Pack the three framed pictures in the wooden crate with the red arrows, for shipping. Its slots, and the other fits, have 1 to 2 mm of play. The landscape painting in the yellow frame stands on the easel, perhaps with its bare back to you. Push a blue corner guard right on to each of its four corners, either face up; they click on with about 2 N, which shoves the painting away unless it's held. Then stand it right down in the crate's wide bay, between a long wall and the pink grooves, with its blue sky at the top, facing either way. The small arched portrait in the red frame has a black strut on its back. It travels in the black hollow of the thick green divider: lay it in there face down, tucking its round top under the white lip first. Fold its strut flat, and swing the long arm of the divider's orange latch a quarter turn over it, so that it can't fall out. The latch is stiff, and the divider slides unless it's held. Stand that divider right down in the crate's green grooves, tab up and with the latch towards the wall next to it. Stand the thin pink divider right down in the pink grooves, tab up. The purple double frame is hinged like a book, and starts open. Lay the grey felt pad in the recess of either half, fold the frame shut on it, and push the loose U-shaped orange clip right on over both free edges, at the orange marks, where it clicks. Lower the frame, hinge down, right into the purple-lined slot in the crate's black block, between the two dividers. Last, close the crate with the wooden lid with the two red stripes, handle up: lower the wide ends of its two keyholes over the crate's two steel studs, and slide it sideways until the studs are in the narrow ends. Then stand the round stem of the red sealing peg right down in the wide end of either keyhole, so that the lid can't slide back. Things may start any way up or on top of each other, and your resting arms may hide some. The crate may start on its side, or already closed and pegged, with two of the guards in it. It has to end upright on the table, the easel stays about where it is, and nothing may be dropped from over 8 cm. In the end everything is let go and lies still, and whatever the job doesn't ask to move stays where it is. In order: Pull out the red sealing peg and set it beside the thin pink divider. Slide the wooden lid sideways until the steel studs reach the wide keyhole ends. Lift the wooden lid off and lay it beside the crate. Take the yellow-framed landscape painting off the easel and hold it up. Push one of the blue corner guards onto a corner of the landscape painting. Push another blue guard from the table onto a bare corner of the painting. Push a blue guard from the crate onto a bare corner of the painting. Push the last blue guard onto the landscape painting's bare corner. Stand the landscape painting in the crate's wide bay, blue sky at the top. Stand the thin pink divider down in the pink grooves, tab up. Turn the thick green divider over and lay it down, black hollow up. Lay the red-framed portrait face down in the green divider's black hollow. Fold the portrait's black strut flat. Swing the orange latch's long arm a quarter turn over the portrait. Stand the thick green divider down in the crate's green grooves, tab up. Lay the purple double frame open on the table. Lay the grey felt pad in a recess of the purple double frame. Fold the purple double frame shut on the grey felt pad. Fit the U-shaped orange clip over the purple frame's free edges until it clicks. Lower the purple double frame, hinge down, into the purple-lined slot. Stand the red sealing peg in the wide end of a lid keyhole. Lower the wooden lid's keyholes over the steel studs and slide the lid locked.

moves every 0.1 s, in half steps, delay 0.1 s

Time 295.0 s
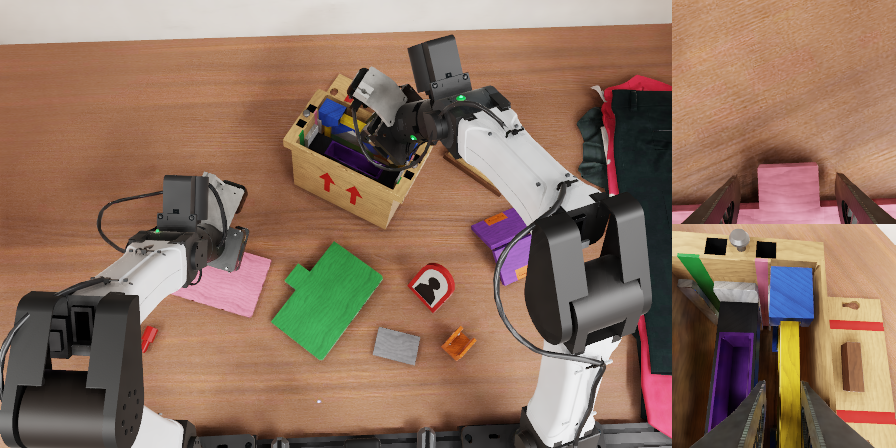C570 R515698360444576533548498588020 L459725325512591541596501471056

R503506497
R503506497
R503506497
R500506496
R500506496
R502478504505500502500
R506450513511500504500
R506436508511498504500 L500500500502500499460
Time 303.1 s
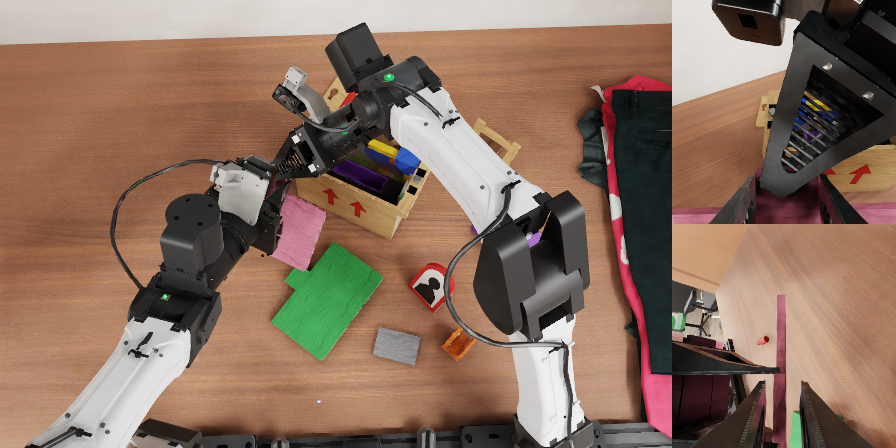C570 R482680333420556478534573560013 L484679331543535583589498455036

R501502502499500498495
R502504504499502498495
R502502504499502498495
R502504504
R502504504
R502502504 L501498502500500500516
R502502504 L501498502500500500516
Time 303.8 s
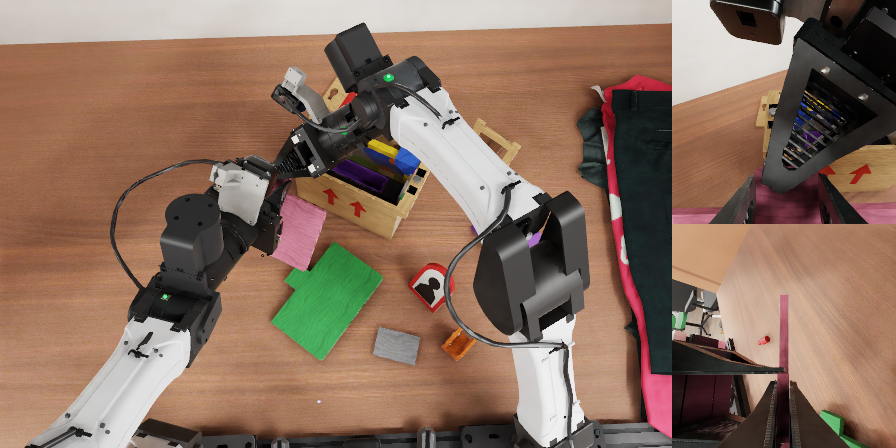C570 R482680333420556478534572560007 L484679331543535583589498455036

R502502504 L501498502500500500514
hold
R497496497
R497496497
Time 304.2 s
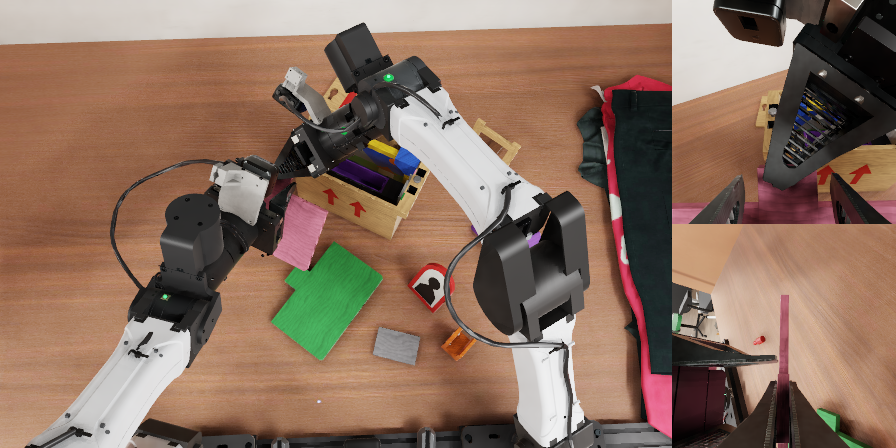C570 R482681333421558479536571560006 L484679331543535583589498455050

R497496497 L493500503500498500500
R497496497 L485502505499496503500
R497496497 L482500495
R499496498 L480496485
R506474508507500506495 L478488471
R513450518512502508495 L476492458
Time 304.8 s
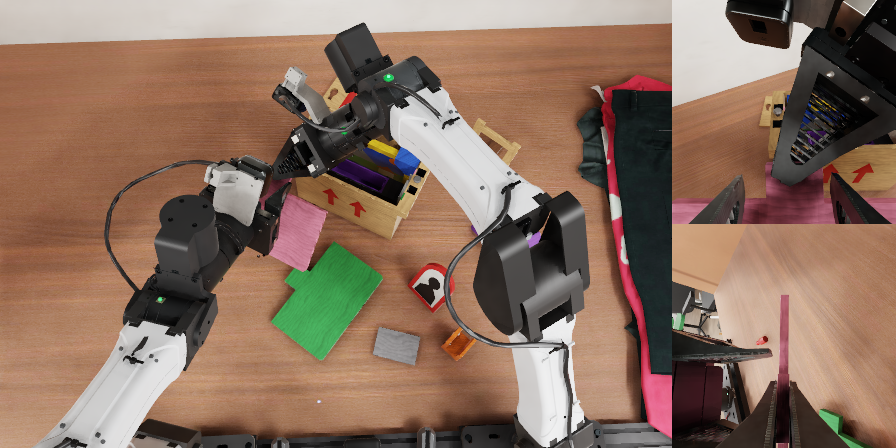C570 R482680333421557478535572559006 L482677330542534584590499456050

R531438519518502505495 L478500457
R550430523524504500495 L482514460
R568426524531504496495 L490522478492502502500
R576418526540502495495 L495524494492502502500
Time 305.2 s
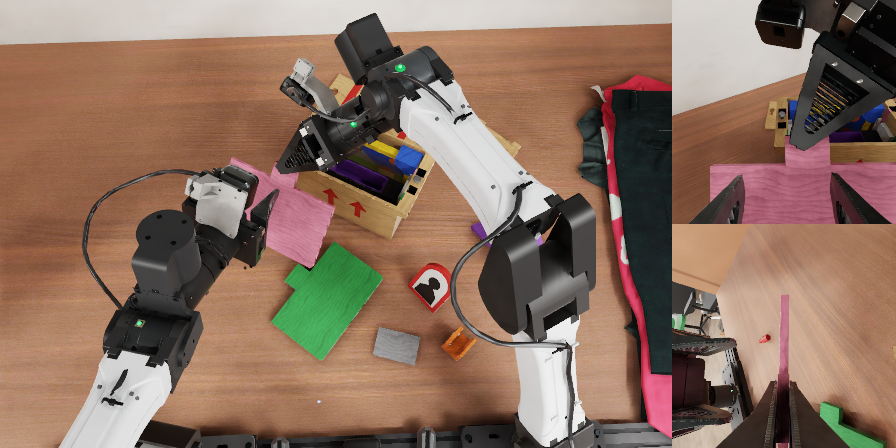C570 R486676334421557479536572560006 L479671325541532585590500456050

R576414526543500493495 L497524503492502502500
R577418528547500492495 L501528502490506507506
R577426528550500488495 L502532499490510511506
R576432526549500486495 L504526498493514514500
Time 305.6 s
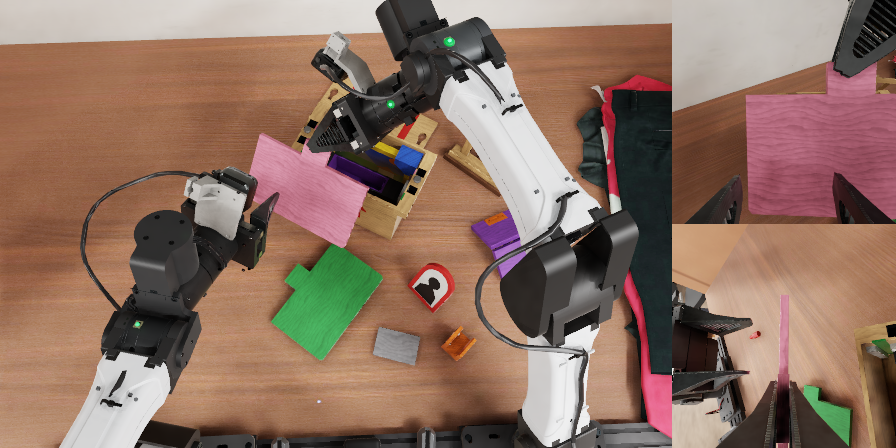C570 R499664337423563490540560569006 L478674324543535583589500455055

R579434527552500483495 L505522497494522520500
R580434531555502481495 L509526496495530527500
R565448525545502483495 L510518498498526523500
R560464525544502480495 L513520494498532525500
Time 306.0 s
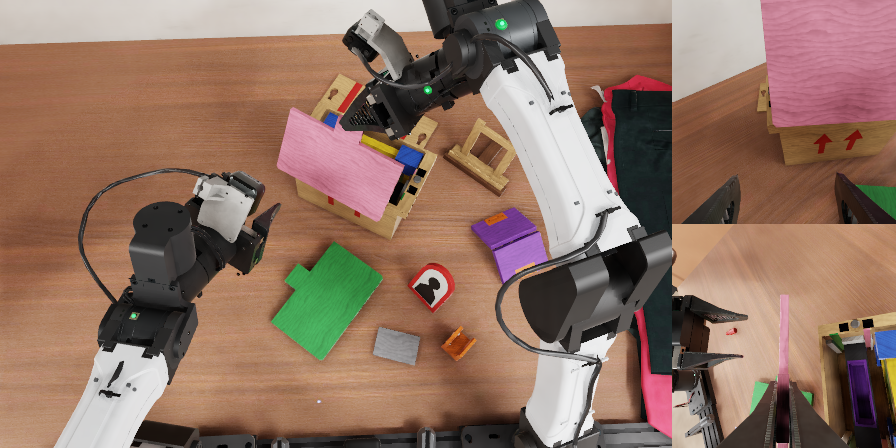C570 R508656340426568502543545579006 L479677323546542578585506447055

R558478526543502478495 L514526491496536530500
R545486526548500476495 L514532491496540535500
R532488522553500476495 L513532490497544537500
R519510522549502473495 L511530490499546536500
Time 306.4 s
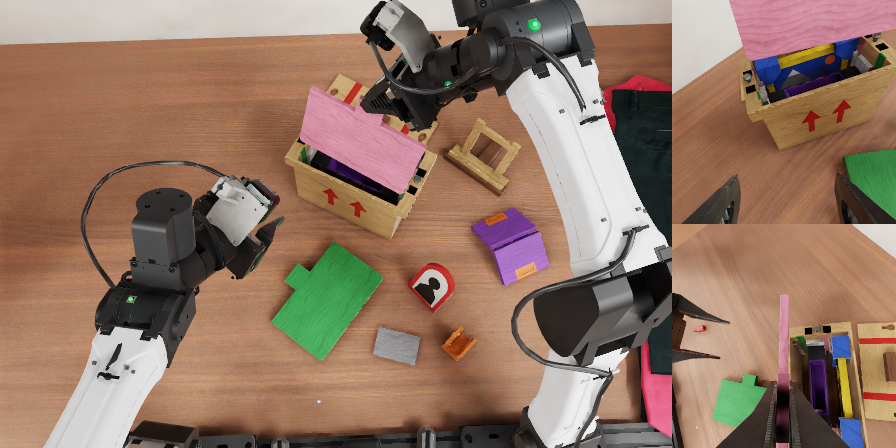C570 R513652344431571517545523586006 L480682321551553567573515433055

R513528523546504472495 L511530490500546538500
R505562520529504473495 L511532490500546538500
R505584515515504475495 L509532491500546538500
R510568511507504481495 L508522494503534525500
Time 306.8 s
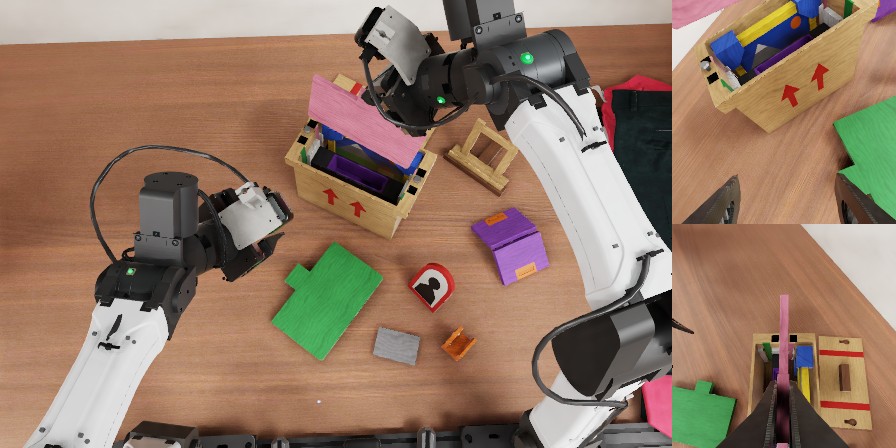C570 R513656348437570533547501588007 L481687319552566554553524419055

R511538506505504487495 L508522494503534525500
R508508503508502490495 L511528490497536528500
R507502501507502492495 L513534490495542533500
R507502501507502492495 L509536491496544535500
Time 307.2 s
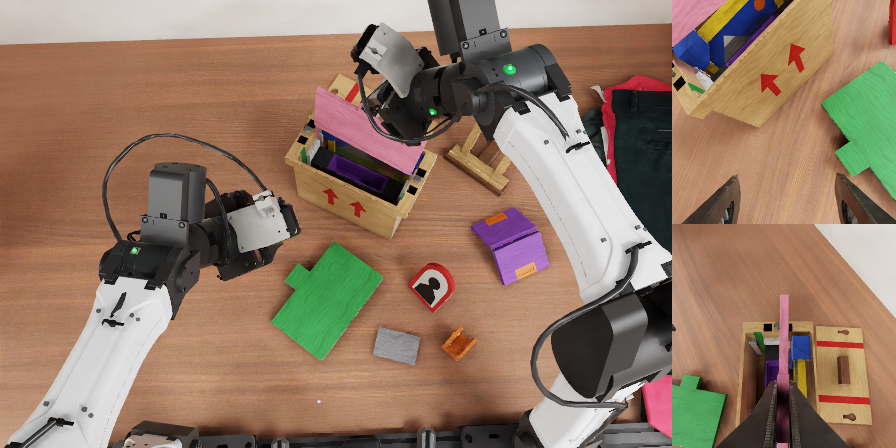C570 R514662349440573533548499588007 L482690317551574544535528411055

R504502500506502493495 L509536491497544537500
R504500500506500495495 L511536490498544538500
R504498498 L511538490496544539500
R504496498 L508538490496544539500
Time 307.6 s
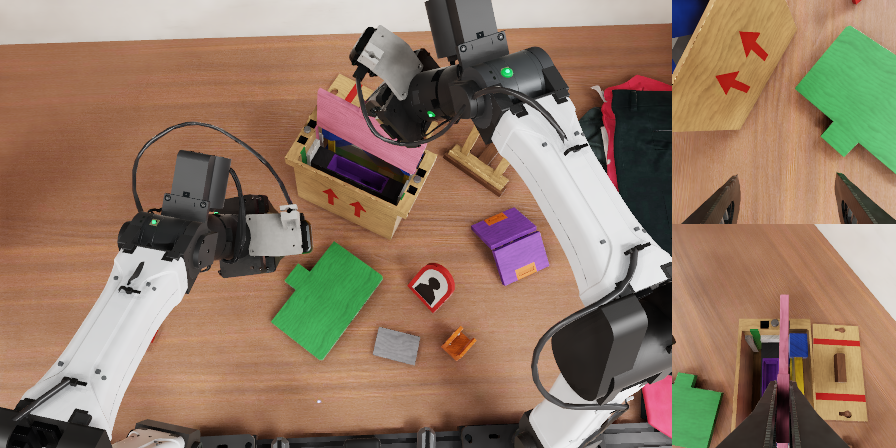C570 R514663349442574535548496588007 L484695315545584530509529405055

L505538491496544539500
L504538489496544539500
L504540489496544539500
L504540489494544540500
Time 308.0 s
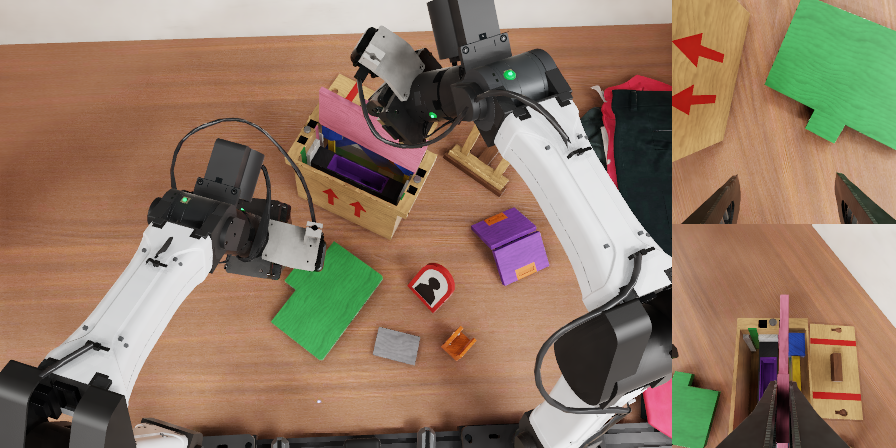C570 R515662349443574536548494588007 L486700313532593518479525406055

L506534495497544541500
L508526503501542539500
L505534497498540538500
L498544492495536537500
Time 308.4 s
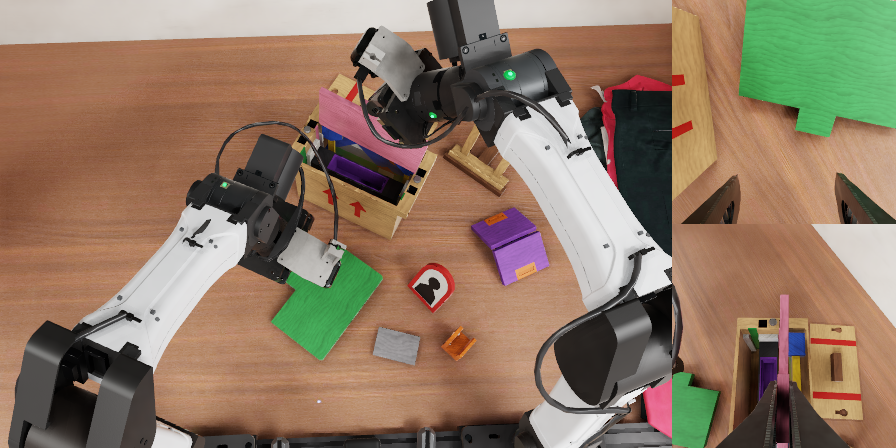C570 R515662349443574536548494588007 L488703312520597512457520412055

L494546487493528532500
L489542485493520523500
L490534487494512516500
L490534483492508512500
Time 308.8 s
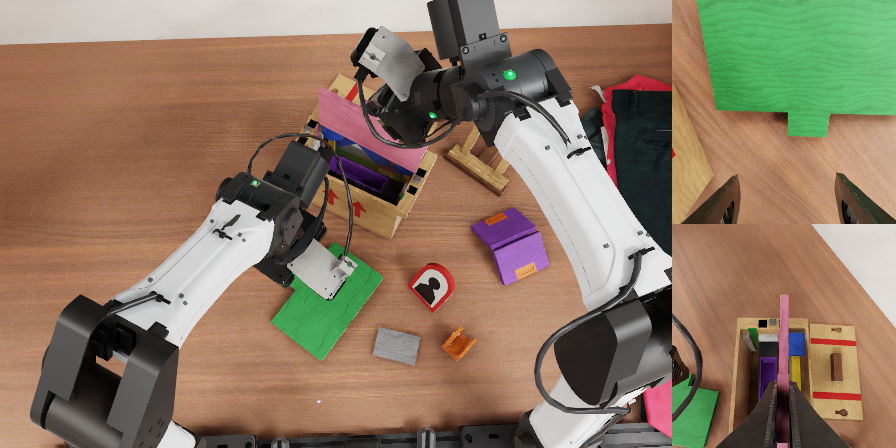C570 R515662349443574536548494588007 L489707312509599510443513419055

L491538480492506510500
L491542476489506510500
L488546470487506510500
L488548468487504510500
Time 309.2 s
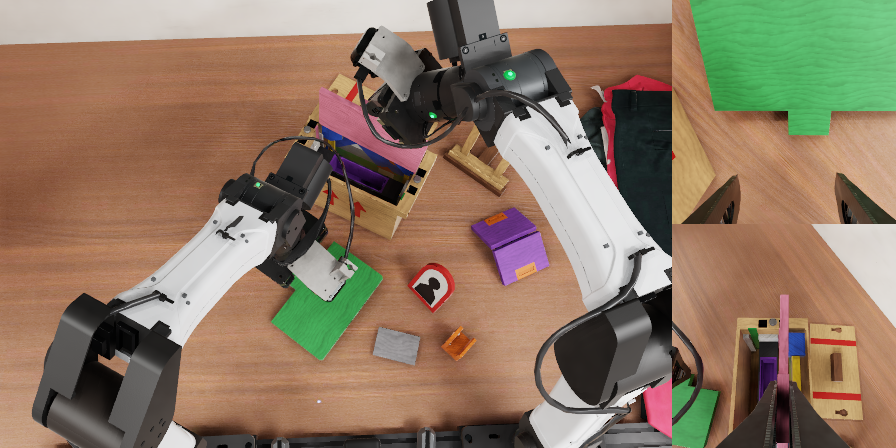C570 R515662349443574536548494588007 L489708312507599511441513420055

L489542472489504510500
L488538475488502508500
L489534476488502508500
L489534476488502508500
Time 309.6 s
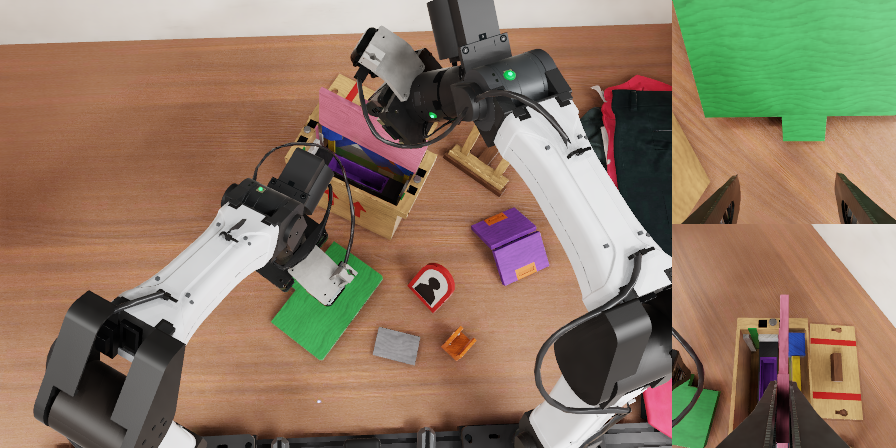C570 R515662349443574536548494588007 L488710311506599510440512421055

L489532476488502508500
L489532476488502508500
L492524482492502506500
L494514487495502504500
L497504495
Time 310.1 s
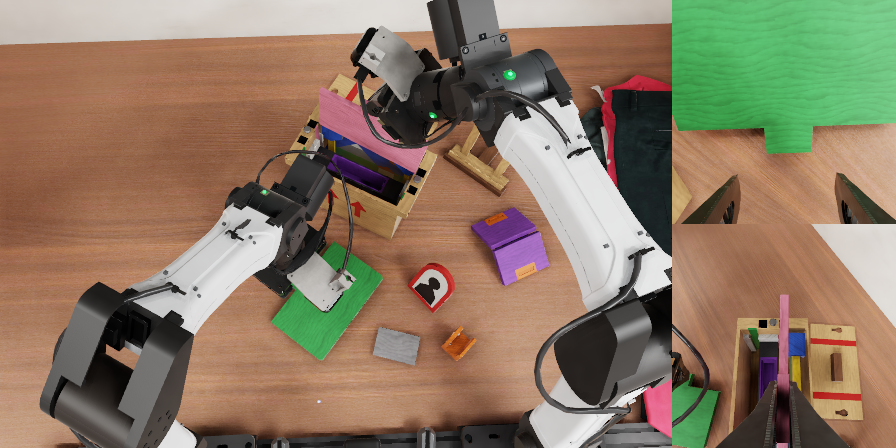C570 R515662349443574536548494588007 L487713308503600506440507421055

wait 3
R498502501
R497506499502498499495
R496502500
R495498498504496498495
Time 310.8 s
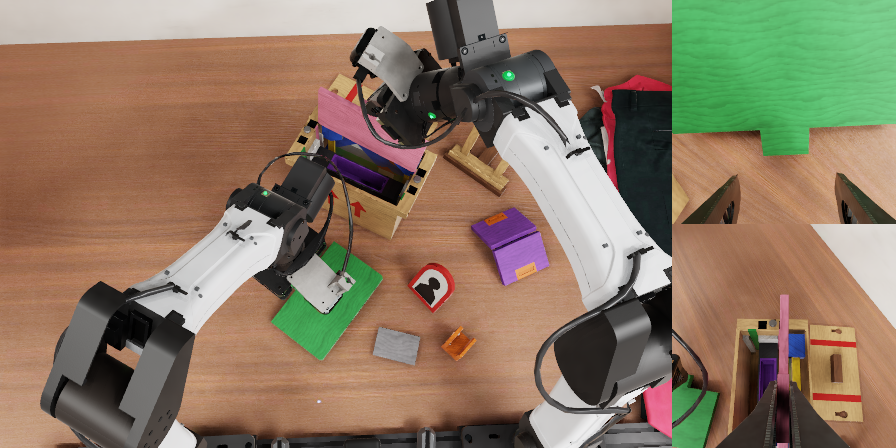C570 R514663349442573536548494588007 L487714308503600506439506421055

R495506503501496497495
R496516506498498496495
R498524510
R496530511494498496495
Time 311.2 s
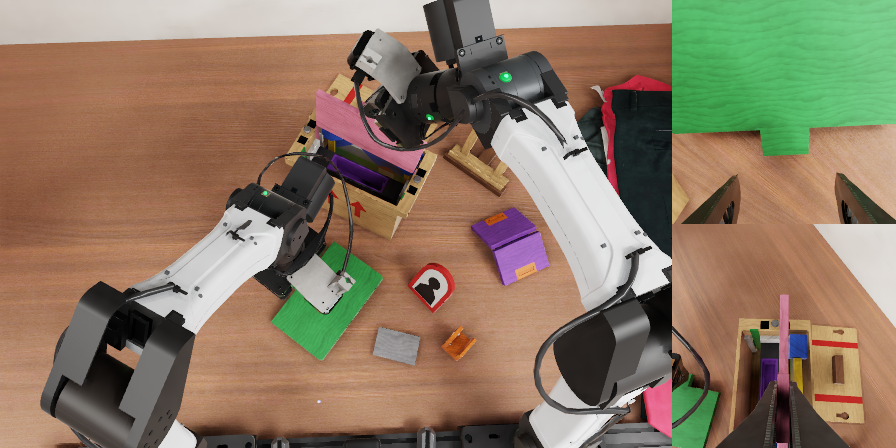C570 R514663349442573536547494588007 L487714308503600506439506421055

R496538511491498495495
R496544511490500493495
R496544511490500493495
R498540510491500495495
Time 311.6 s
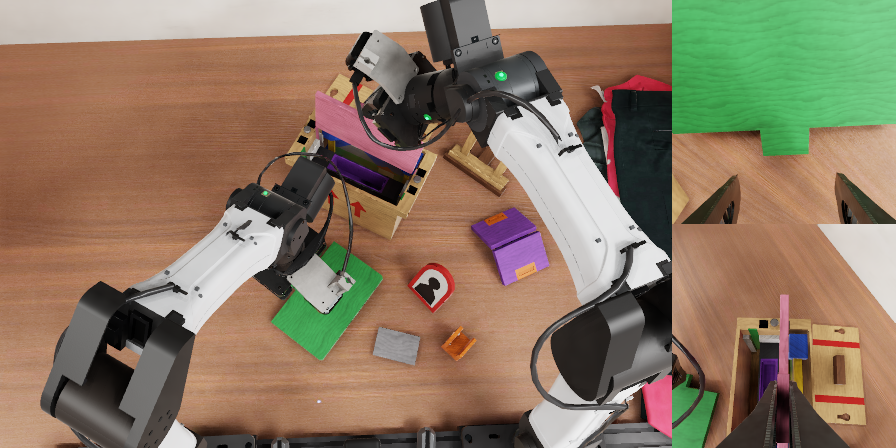C570 R513665350443574534546495589007 L487714308503600506439506421055

R501526506494500496495
R502514504497500497495
R502512504
R502514504
R502514504
R502514504
R502512504
R502514504
R502512504
R503512505
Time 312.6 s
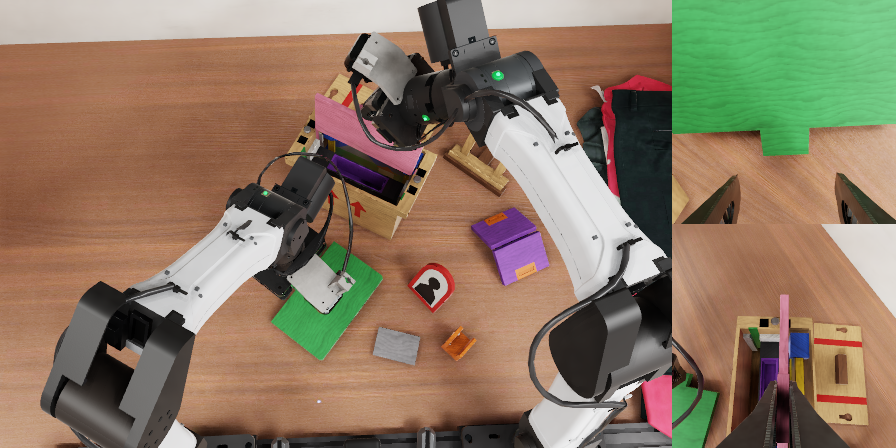C570 R513666350443575534546495589007 L487714308503600506439506421055

R503510505
R501506506
R502498504
R502494504
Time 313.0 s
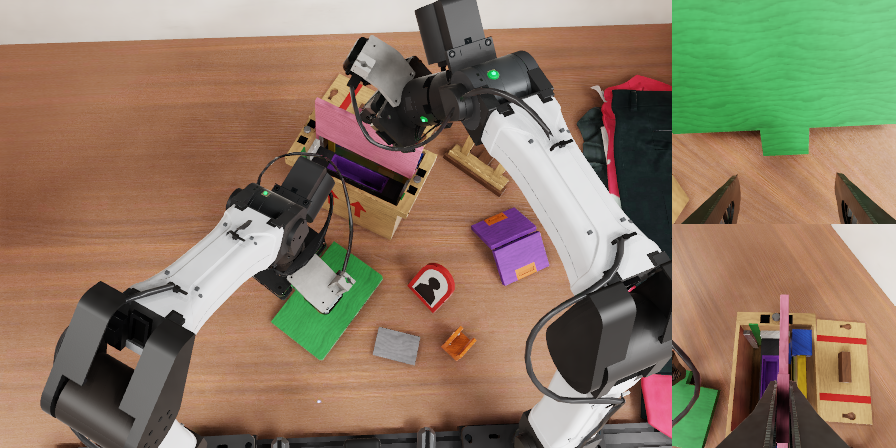C570 R513668350443576532546497589007 L487714308503600506439506421055

R502494504
R502494504
R501494502
R499494503
R499496503
R501496502
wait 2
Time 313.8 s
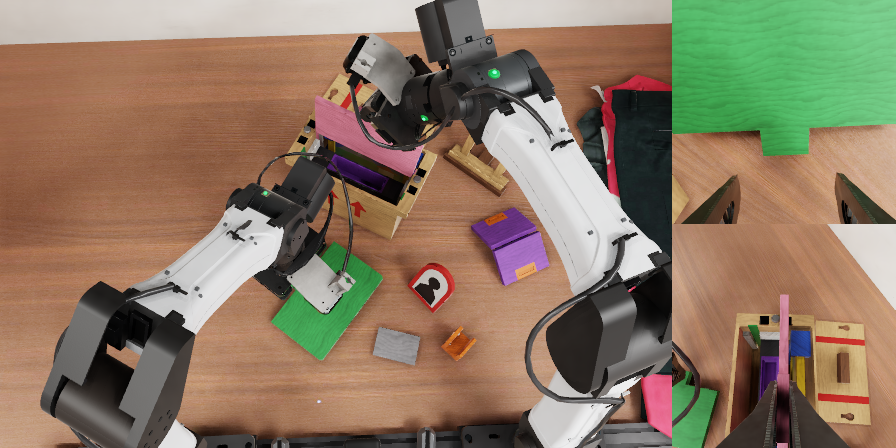C570 R513667350443576533546496589007 L487714308503600506439506421055

R501502502
R502502504
R502502504
hold
R499508503499500498495
R497514503
R498518505497500497495
R498522505
R498522505497500497495
R500520504
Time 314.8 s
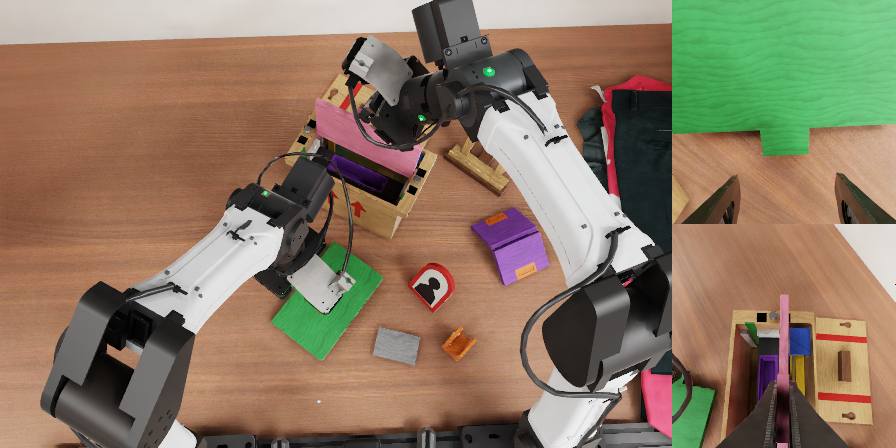C570 R513670351444577532546497589007 L487714308503600506439506421055

R499516503
R499516503497500499495
R499522503495500498495
R499520503
R499520503
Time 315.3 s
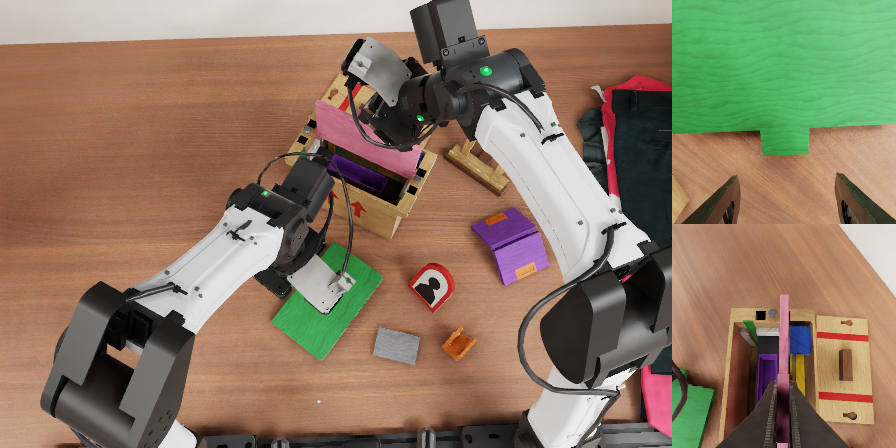C570 R513671351445577531546497589007 L487714308503600506439506421055

R501520502
R501520502
R498520501
R498520501
R500520500
R500520500
R500520500
R500520500
R500518500
R500518500
R500518500
R500518500
R500518500
R500518500
R500524500
R500528500492502497495
R500534500492502497495
R501538502492502497495
R502538499491502495495
R502538499491502495495
R502538499491502495495
R502538499491502495495
R502538499491502495495
R502538499491502495495
R503538501491502495495
R502538499491502495495
R502538499491502495495
R502538499491502495495
R502538499491502495495
R502538499491502495495
R502538499491502495495
R502538499491502495495
R502538499491502495495
R503514497497502497495
R504492494500502500495
R503486492503502501495
R503478492505502502495
R505478491
R505480491
R503486492503502501495
R504492494
R502496495500502500495
R502502495
R503504497497502499495
R502504495
R503504497
R503504497
R503504497
R503504497
R503504497
R503504497
R503504497
R503504497
R503504497
R503504497
R502504495
R503504497
R498498492498500501495
R497494488497498503495
R497494488
R497494488
R497510493494500501495
R496524495491500500495
R496528495491500500495
R494534496488500499495
R494542496488500497495
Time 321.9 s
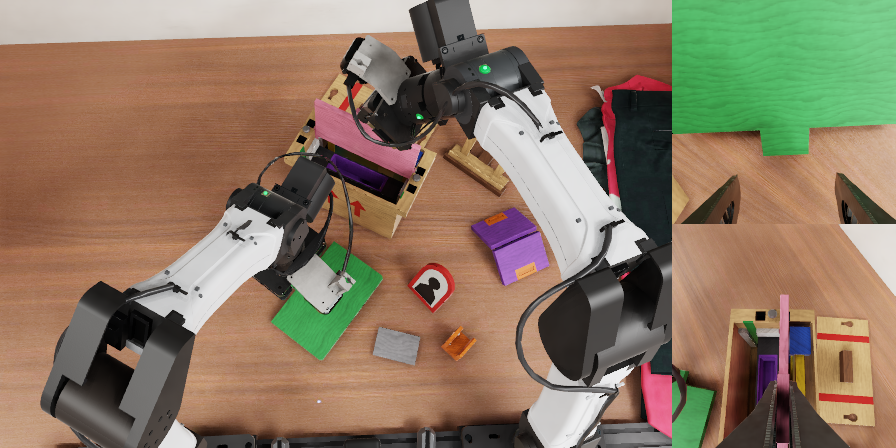C570 R513671352444577531546498589007 L487714308503600506439506421056

R496542495488500497495
R497546495487500495495
R497552495487500495495
R500540496489500496495
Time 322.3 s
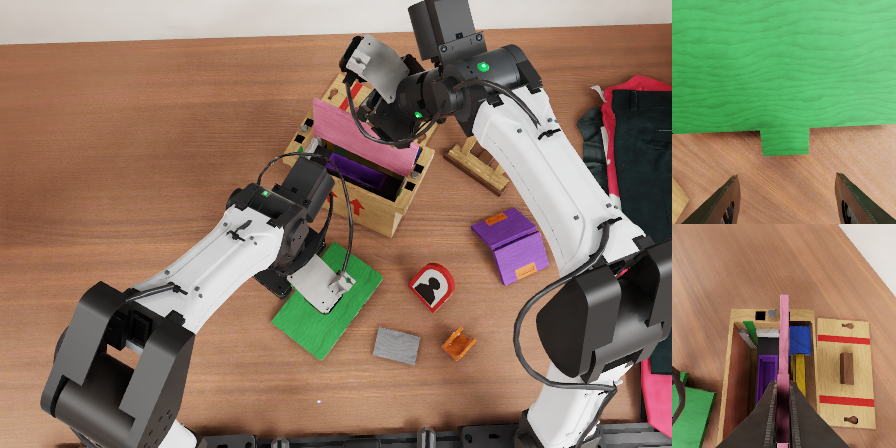C570 R512671352444577530546498589007 L487714308503600506439506421056

R502530495492502497495
R502532495492502497495
R502532495491502495495
R502532495491502495495
R502532495492502497495
R502532495492502497495
R502532495492502497495
R502532495491502495495
R502532495491502495495
R502532495492502497495
R502532495492502497495
R502532495491502495495
R502532495491502495495
R502532495492502497495
R503510497497502499495
R503488497503502501495
R504480494
R503470492505502502495
R505464491508502503495
R504458489509500505495
R503458488509500505495
R503460488508500503495
R504468489506500504495
R503472492505500502495
R501478493
R501484493503500503495
R500490496501500502495
R500496496
R500496496
R500496496
R500496496
R500496496
R500496496
R500496496
R500496496
R500496496
R500496496
